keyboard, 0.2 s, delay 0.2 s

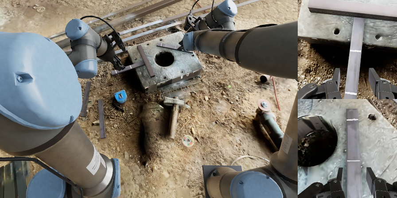R 182 737 643, -48 87 12, 24 0 97, 38. L -139 702 496, 35 92 19, 48 0 -88, 46. Camera 831, 0 92 40, 100 -1 0

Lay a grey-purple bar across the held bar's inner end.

R> f1 x38
